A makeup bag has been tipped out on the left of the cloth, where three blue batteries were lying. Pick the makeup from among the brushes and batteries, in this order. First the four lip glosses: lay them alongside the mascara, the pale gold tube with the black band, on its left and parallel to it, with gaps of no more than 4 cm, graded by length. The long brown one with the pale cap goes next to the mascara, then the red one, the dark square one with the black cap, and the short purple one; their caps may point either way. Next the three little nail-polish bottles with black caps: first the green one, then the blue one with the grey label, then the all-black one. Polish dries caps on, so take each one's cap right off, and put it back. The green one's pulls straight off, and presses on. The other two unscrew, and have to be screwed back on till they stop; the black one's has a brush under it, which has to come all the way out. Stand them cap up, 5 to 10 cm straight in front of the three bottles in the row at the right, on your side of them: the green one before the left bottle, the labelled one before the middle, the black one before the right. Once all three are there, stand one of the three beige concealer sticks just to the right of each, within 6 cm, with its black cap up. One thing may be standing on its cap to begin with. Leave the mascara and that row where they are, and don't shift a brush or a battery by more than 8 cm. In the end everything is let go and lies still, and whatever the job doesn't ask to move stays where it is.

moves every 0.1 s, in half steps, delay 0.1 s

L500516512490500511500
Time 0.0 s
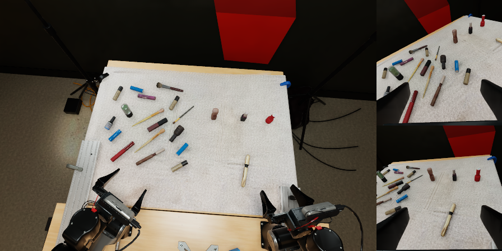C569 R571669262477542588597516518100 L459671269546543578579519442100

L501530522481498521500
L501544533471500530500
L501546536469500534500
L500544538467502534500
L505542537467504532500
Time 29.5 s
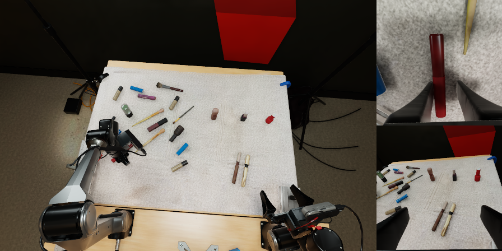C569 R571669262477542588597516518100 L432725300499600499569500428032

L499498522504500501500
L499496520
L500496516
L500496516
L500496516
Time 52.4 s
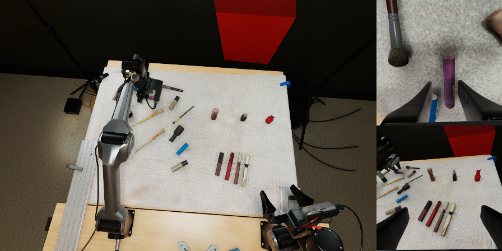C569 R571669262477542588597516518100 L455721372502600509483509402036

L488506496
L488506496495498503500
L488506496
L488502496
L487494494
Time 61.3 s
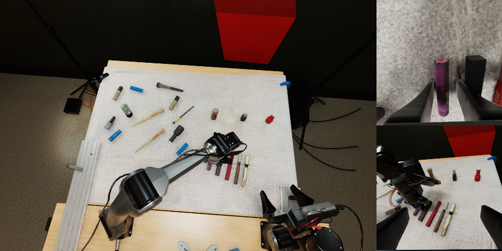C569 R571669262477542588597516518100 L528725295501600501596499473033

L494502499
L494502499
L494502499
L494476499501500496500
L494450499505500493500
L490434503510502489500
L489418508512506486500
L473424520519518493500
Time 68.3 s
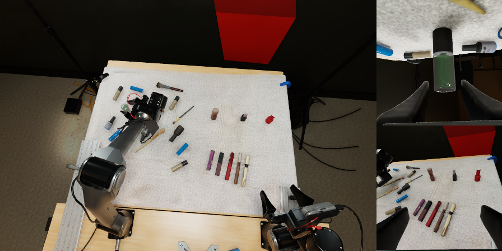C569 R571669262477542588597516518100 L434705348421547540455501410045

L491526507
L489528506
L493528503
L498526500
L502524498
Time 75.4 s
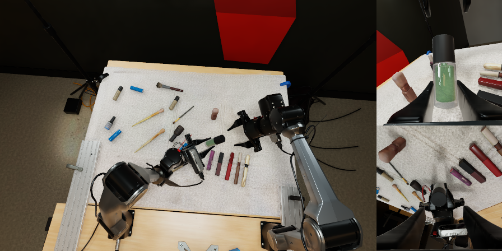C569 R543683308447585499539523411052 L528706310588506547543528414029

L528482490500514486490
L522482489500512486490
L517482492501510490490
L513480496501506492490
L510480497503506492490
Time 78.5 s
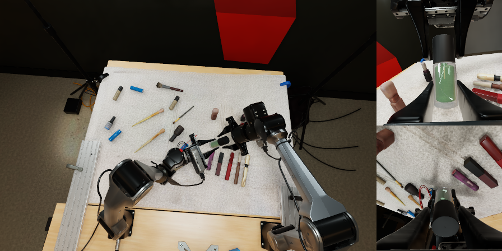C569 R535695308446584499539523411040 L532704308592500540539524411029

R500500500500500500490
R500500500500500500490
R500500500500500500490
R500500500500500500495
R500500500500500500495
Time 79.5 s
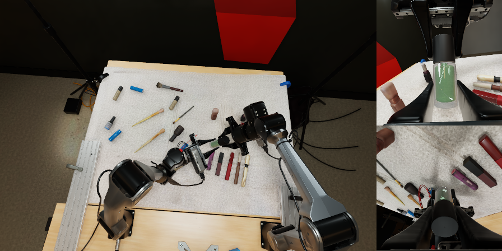C569 R535694307446584498539523411030 L532703308592499540539523411029

R530456502 L498508500
R532454503 L496512499
R534454505 L494518501499498506490
R532460505 L494524501499498508490
R526468504 L494524501499498508490
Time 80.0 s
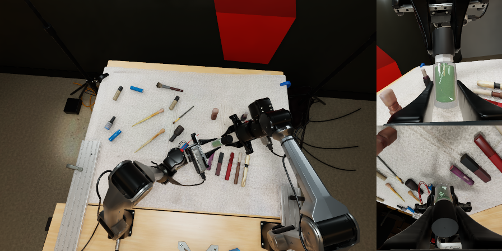C569 R537689307445584496540522411030 L533701308592496539539524411029

R520476505 L494518501497498506490
R518478505 L494518501497498506490
R516480504 L496512499
R508482503 L502496500
R506482503 L506486503
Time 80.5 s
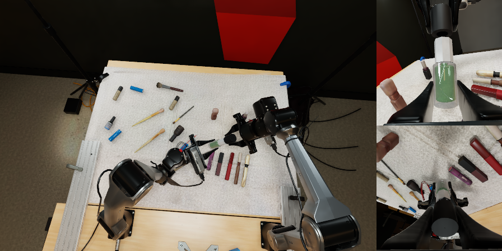C569 R540687307446584496539521410030 L531705308592502540538525411029

R504486503 L506486503
R504492501 L506486501
L506488501
L504488501
L504490501
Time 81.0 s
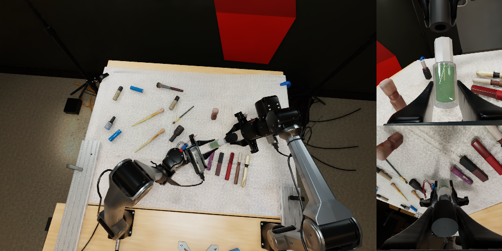C569 R540685308445584498539523411030 L532705308592502540539524411029

L504492499
L502492498
L500494498
L500498500
hold
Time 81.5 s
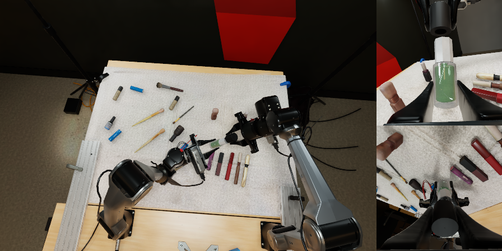C569 R540685308445584498539523411030 L532704308592500540538524411029

hold
hold
R500504500498496502500
R502508498493494503500
R498514498493494503500
R494520499492494503500
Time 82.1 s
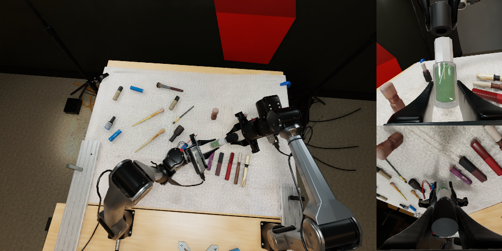C569 R541685307446584497541523412030 L532704308592500540538525411029

R486526500492496503500
R482528499493498503500
R478528499495498503500
R476530500
R476534499495500503500
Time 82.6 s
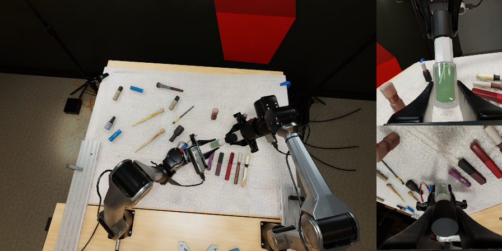C569 R540688308446584495542522412030 L532704308592500540539524411029

R476538499493500503500
R480540499494500501500
R480538499
R478538499
R476544499 L500496498
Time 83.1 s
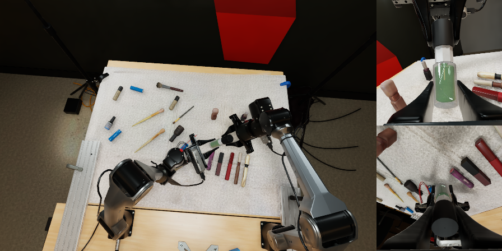C569 R537691308445583495542523412030 L532705309591501541539524411029

R470552496494500501500 L503494496
R467558493494498501500 L505490495
R465562493494498501500 L507490495
R467558493494498501500 L505490495
R473548494492498499500 L505490497
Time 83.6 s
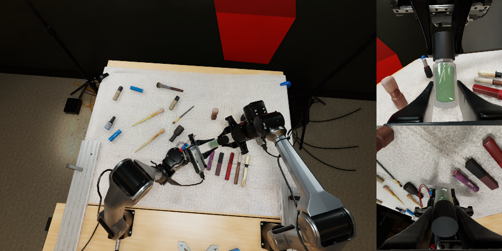C569 R534696308444583496541524412030 L531706309591502542540523411029

R479538493492498499500 L507490495
R489520492496500499500 L507488495503504496490
R499506492498500498500 L509486495505504497490
R507494491500502498500 L509486495505504497490
R513482492505504497500 L507486495503504496490
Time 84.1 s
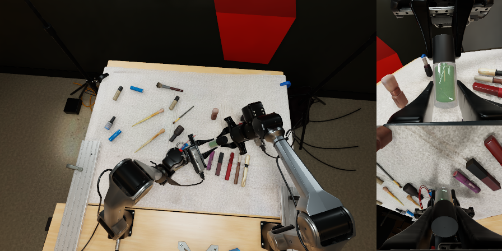C569 R534697308445583497540524412030 L531706309591503542540523411029

R513482494 L505492497
R511486494
R508496497 L496510499
R504500499 L494512501
L491514505
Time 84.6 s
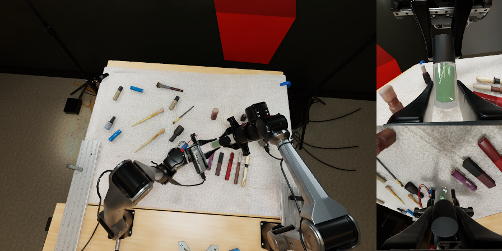C569 R536693307446584499540525412030 L533703308592499539538524411029

L491512505
L491512505
L491512505
L493510503
L494510501
L496510501
L496510501
L496508501
L496508501
L496508501
L496506501
L496506501
L498506502
L498506502
L498504500
L498504500
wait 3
R498504502
R494510501
R494510501
R494510501
R496508501
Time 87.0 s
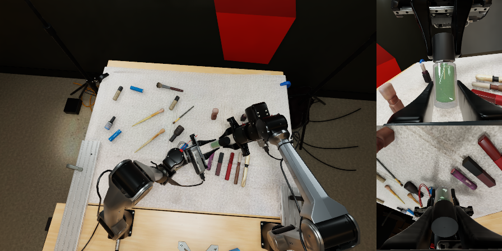C569 R535694307445583498540524411030 L532704308592500539538524411029

R496508501
R496508501
R496508501
R496506501
R496504499
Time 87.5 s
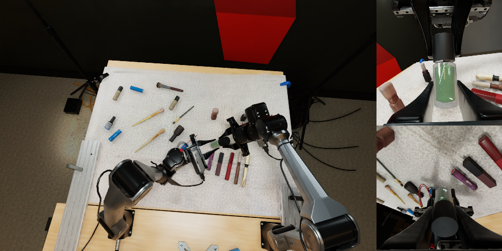C569 R535694307445583499539525411030 L532704308592500539538524411029

R498504500 L504496501
L504496501
L502496500
L502496500
hold
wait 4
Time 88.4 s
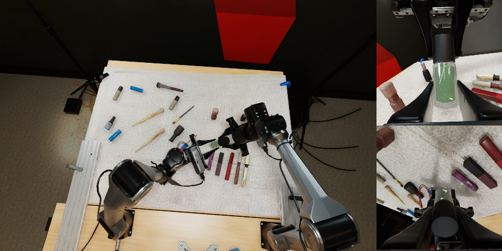C569 R535695307445584499540525412030 L532704308592500540538524411029

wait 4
R500500500500500502490 L500498502500500498520
L500498502500500498520
L502498500500500498517
R496498499
R496496499
R496496499
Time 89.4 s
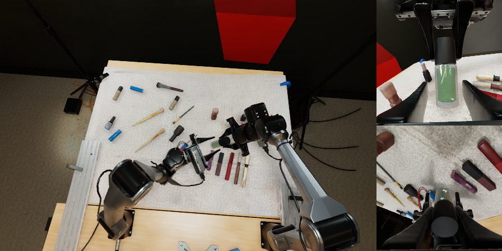C569 R536696307447585499540524411030 L532704308592500540539524411048

R496496499
R493500505499500494490 L477504493497496506500
R492506515500500486490 L452506485495494509500
R490510527501498476490 L428506479490488513500
R489514531503498468490 L416510482488486514500
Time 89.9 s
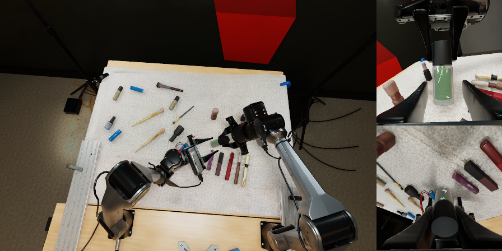C569 R535696309448586499540523411030 L528703307591501541540523411048

R491516533501498464490 L413510485488482516500
R491518533502500462490 L410512491489480519500
R491518533504500462490 L409512497489478521500
R493518533506500460490 L409514501489476521500
R493518533506498460490 L409516503489476521500
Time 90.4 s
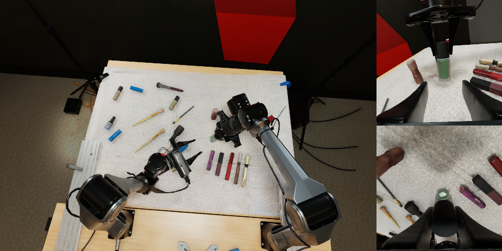C569 R533701316469595499545514412030 L511703305585513552549521415048

R493518533506498460490 L408518505489474521500
R495520532505498464490 L410518507489474521500
R496520528505500466490 L410520509489472521500
R499524518502500474490 L409520511489472521500
R501528508499500480490 L409520511489472523500
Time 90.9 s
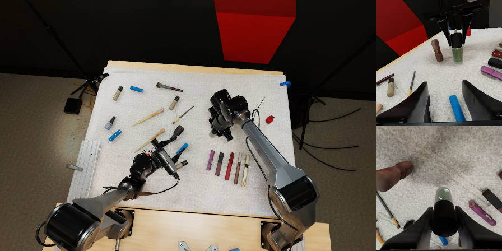C569 R531707323491600501549505413030 L493703308571525565561522424048

R502526502496498487490 L409520511487472522500
R504524501496498489490 L411522513485472522500
R502510500499498494490 L411522513483472522500
R502504498501498494490 L413520518483472522500
R504504499501498494490 L414514522483472522500
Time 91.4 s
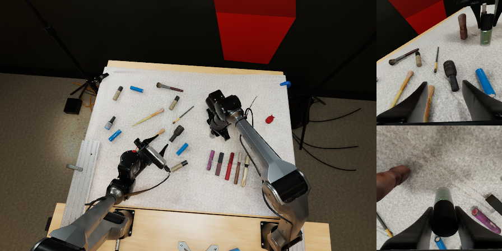C569 R531711324497600499549501413030 L475706312552540576573525436048

R502504498501498494490 L416510524481472521500
R504504499501498494490 L416510524477474521500
R504504499501498494490 L416510524475476521500
R502502498 L416510524471478520496
R504502499 L416510522469478520500
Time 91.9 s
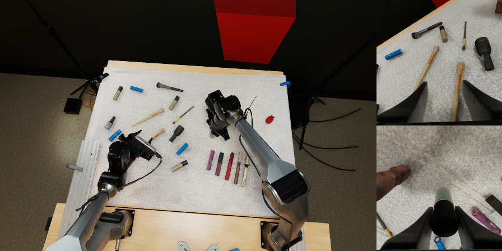C569 R530711324498600499549501413030 L458707318531556577581527448047

R504502499 L418514520463480519500
L418518518461482519500
L418520518457484516500
L417518516458484514500
L417518516456486512500
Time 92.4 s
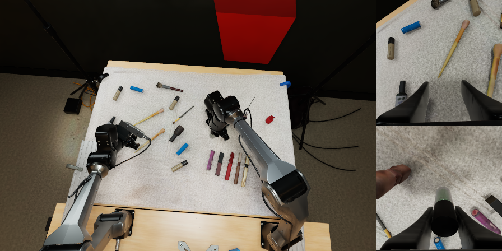C569 R530711324499600500550501413030 L441708325513575565585525454045

L419518514454488509500
L421518513454490509500
L421516513454492508500
L422518511453494505500
L422518511453494503500
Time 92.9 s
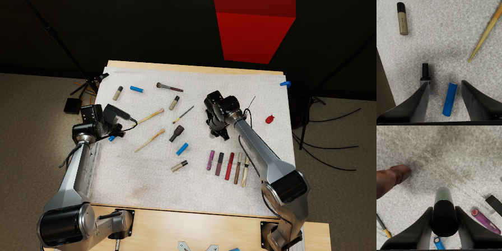C569 R530711324499600500550501413030 L424710331503591542588518456045

L437522505459496502500
L451526501464500501500
L475538494472502498500
L491544493478504497500
L501544490482504495500
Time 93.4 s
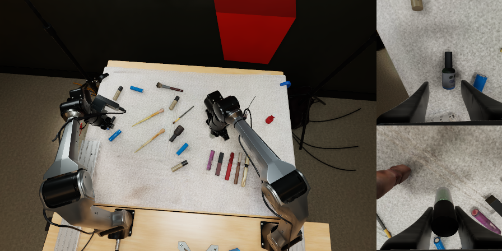C569 R530711324499600500550501413030 L412715334501598520590508457045

L503536492486504496500
L503522492490504499500
L503516492492504499500
L503516492492502499500
L503518492492502499500
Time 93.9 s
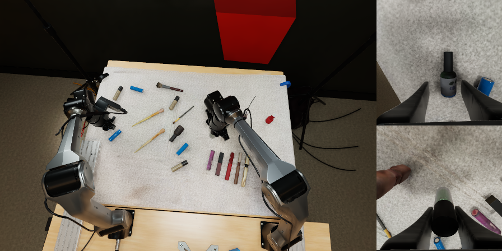C569 R530711324499600500550501413030 L412721334503599514590504456045

L503520492492504499500
L505518493492504499500
L505516495492504499500
L505510495494504499500
L505504493
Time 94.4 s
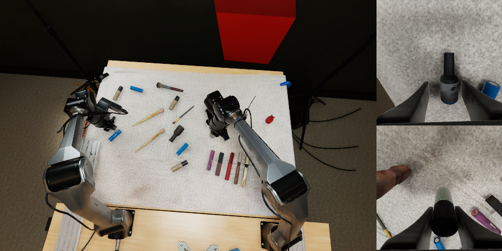C569 R530711324499600500550501413030 L412725334503599511590502456045

L505502493
L505500493
L505500493
L505500493
L505500493
L503502494
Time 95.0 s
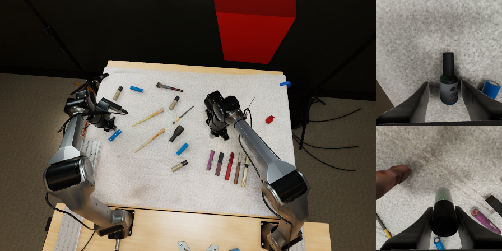C569 R530711324499600500550501413030 L412725334503599510590501456045

L502500498
hold
hold
hold
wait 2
R500500500500500500517 L500500500500500500460
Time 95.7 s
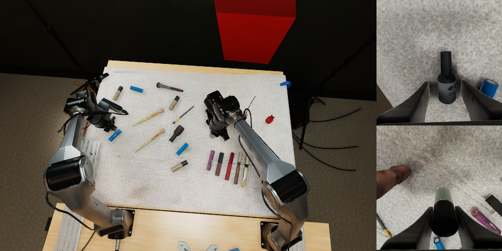C569 R530711324499600500550501413030 L413725333504600509589501455045

R500500500500500500517 L500500500500500500460
R500500500500500500512 L500500500500500500471
R497490504 L500500500500500500477
R495486507 L500500500500500500477
R497486508 L500500500500500500477
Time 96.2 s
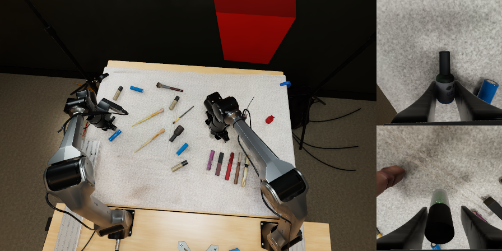C569 R531713323500600498550498413046 L413725333504600509589501455024

R497488508
R497480506 L500476500508500501490
R497476504506502503500 L500450502514500504490
R498468502508500503500 L512438498520500505490
R500464502507500505500 L525436498525502506490
R500464500507500505500 L550452491532504505490
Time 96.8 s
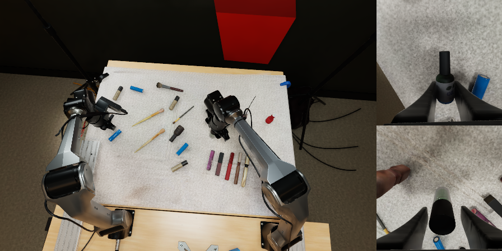C569 R530710323499600500550501413046 L413718333502599515589505454024

R500466500507500505500 L567466487536506505490
R500468498507500505500 L579478485538508504490
R500468498507500505500 L581480488540508502490
R500472498506500503500 L581482488540508500490
R500474498506500503500 L580482489541508498490
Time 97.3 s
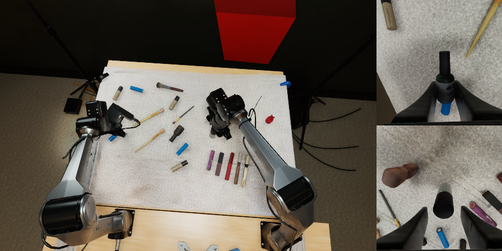C569 R530703324496600506550507414046 L428713329501593537585519450024

R501476496505502505500 L580484489541510496490
R499476492503502505500 L581484488541512494490
R500476484501502506496 L583484488540512490490
R499478480499500508500 L583484488540512488490
R498480471497500510495 L583484488537514485490
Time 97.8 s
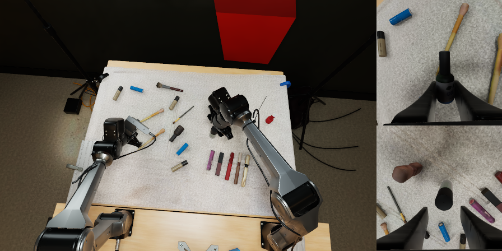C569 R531698323494599509549511414043 L445712325508581558580529448024

R498480469496500512500 L583482488537514485490
R499482467494502511500 L585482486535516483490
R497482467494502511500 L585484486533516481490
R497484467494502511500 L585484486529516480490
R497484467494502511500 L585482484527518480490
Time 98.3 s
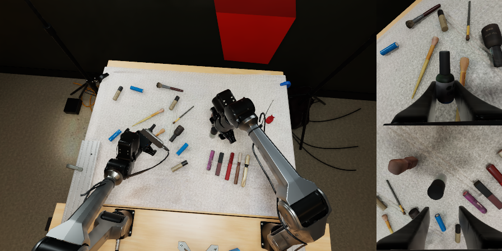C569 R531694318489599508548512413040 L463711321523566571576533445024

R497486467494502513495 L585482484526518477490
R497486467494502513495 L583486482524518477490
R497486465494500513500 L583492482520518477490
R497484467494500511500 L584492480518518476490
R495486467492500511500 L584492480516518476490
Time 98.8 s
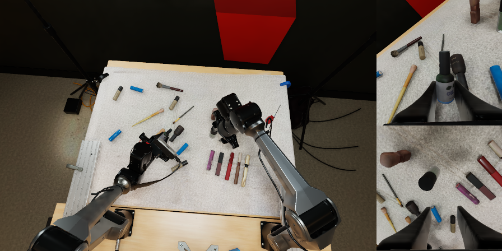C569 R531690312483598506546513412035 L480709318541551576572533439024

R497488467492502511500 L584490478514518474490
R497492467492502511500 L584490478512518473490
R496494469492502511500 L584490478512518473490
R496500475493500509500 L582490478512518473490
R497506479491500507500 L582488478512518471490
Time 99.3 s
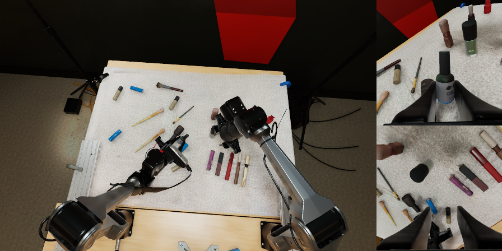C569 R531688307478598503545513412035 L498710313558538572567528431024

R498506486493500503500 L584486480510516471490
R497504490 L585482482511516469490
R497502492 L560480491510510475490
R497502493 L550480491507510477490
R497502493 L546482491507508479490
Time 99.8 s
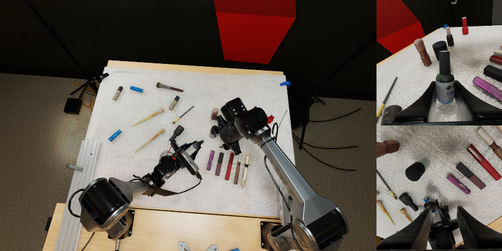C569 R531689306477597501545511411035 L514710309571525566562522425024

R497502493 L548484491507510479490
R497500495 L538484491507508483490
L531484494505506482490
L525486496504504484490
L523488495504504486490
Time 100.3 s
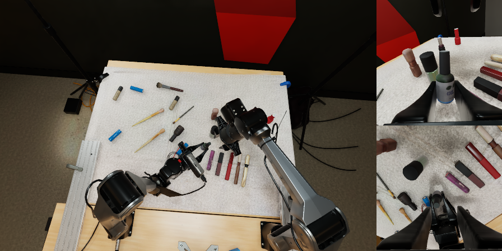C569 R531689305477597500545511411035 L522710307576517562560519422024

L521488495504504486490
L519488497502504486490
L519488497502504488490
L519486497502502488490
L513486496503502490490
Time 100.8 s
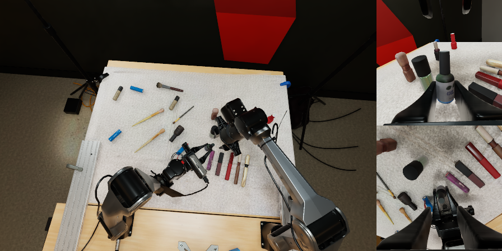C569 R531689305477597500545511411035 L526711306579512561559517421024

L506486499503500492490
L502486500501500492490
L502488500501500492490
L502488500501500494490
L500488500501500494490
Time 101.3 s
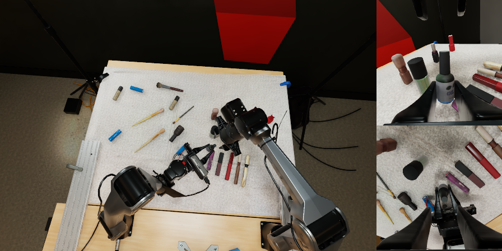C569 R531689305477597500545511411035 L527710306579511560558516420024

L500490500
L500490502
L500494500
hold
hold
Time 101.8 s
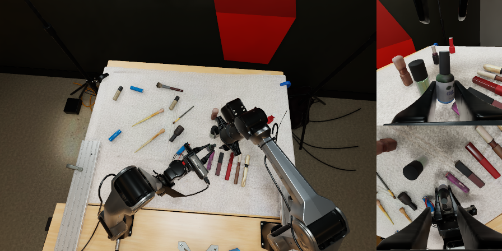C569 R531689305477597500545511411035 L527709306580509560558515420024

R494520499
R486540498502500502500
R482560497
R478568501
R479558503
R483550506
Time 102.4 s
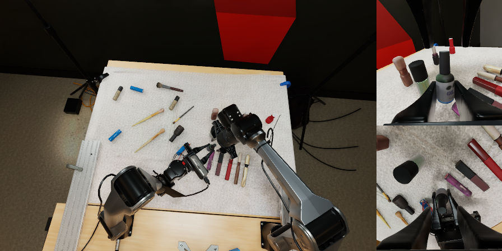C569 R529697304476597501544512411035 L527709306580509560558515420024

R489536504
R495524503
R498516502
R498514502
R498514502
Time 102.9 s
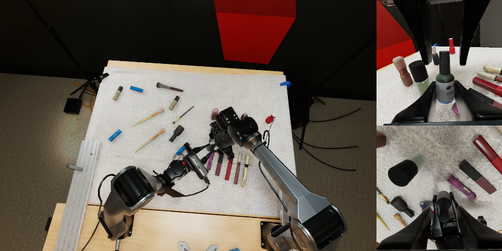C569 R527700305475597501544513411035 L527709306580509560558515420024

R498514502
R498512500498500500465
R500510500498500500465
R500504500500500500480
R500502500500500500488
R500502500500500500488
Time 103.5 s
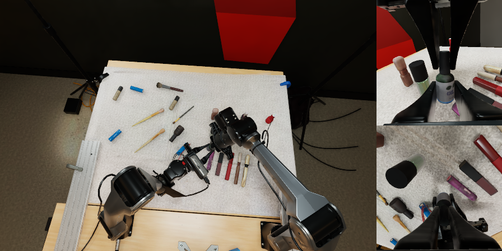C569 R527702305475597501544512411013 L527709306580509560558515420024

R500502500500500500488
R500502500510458497490
R500502498523416497490
R500500500531382496490
R502500500535370495490
R502498500535366495490
R500498500535366497490
